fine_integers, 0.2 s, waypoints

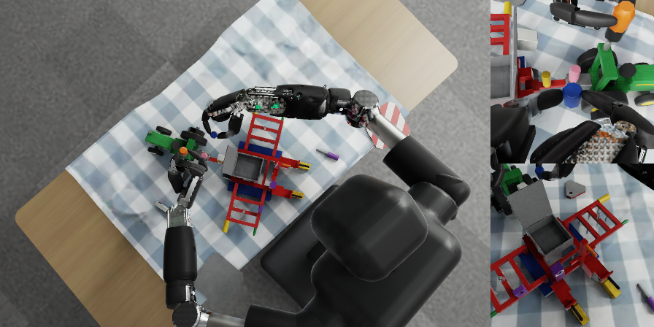R 481 47 144, -21 72 -67, 93 36 10, 18, tips 17 30 144, 0 74 138, -2 40 81, -17 39 79, -33 39 78. L 496 141 177, 89 -46 -3, -46 -89 0, 20, tips 5 30 145, 20 76 136, 14 40 79, 28 40 75, 44 41 72. Camera 292 112 1104, 7 -7 -99, -70 -72 0
48116,4733,14392,-13123,-20246,-7064,1767,1729,2959,14398,-13,7351,13803,-208,3986,8132,-1674,3894,7922,-3308,3935,7837,49648,14098,17721,19919,-4815,19277,2020,470,3028,14521,1982,7556,13558,1371,4038,7895,2799,3985,7519,4422,4050,7205

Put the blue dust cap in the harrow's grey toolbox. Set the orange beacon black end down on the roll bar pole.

48129,4711,14401,-13130,-20263,-7075,0,1729,2959,14398,-25,7428,13830,-207,3988,8127,-1674,3894,7922,-3307,3936,7834,49708,14429,17097,19917,-4804,19300,49,478,2984,14531,1985,7571,13563,1371,4038,7895,2799,3985,7519,4422,4050,7205
